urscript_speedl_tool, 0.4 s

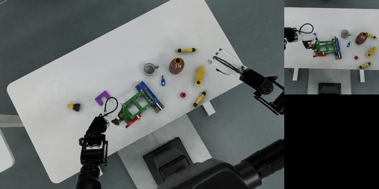R 324 1140 253, -35 92 -15, -73 -18 66, 32, tips -67 132 180, -67 178 195, -65 125 143, -84 131 131, -103 137 120. L -95 1247 35, 51 83 -23, 14 18 97, 29, tips 38 111 195, 41 174 210, 45 124 155, 66 127 146, 87 134 139. Camera 1395, 0 99 11, 100 0 0

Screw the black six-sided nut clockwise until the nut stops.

speedl(in_tool([0.000, 0.000, 0.000, 0.00, 0.00, 0.00]), a=5) # right
rq_move(153) # right
set_thumb([0.000, 0.000, 0.000]) # right
set_index([0.000, 0.000, 0.000]) # right
set_middle([0.000, 0.000, 0.000]) # right
set_ring([0.000, 0.000, 0.000]) # right
set_little([0.000, 0.000, 0.000]) # right
speedl(in_tool([-0.001, -0.001, 0.005, 0.54, 0.21, 0.82]), a=5) # left
rq_move(255) # left
set_thumb([0.000, 0.000, 0.000]) # left
set_index([0.000, 0.000, 0.000]) # left
set_middle([0.000, 0.000, 0.000]) # left
set_ring([0.000, 0.000, 0.000]) # left
set_little([0.000, 0.000, 0.000]) # left
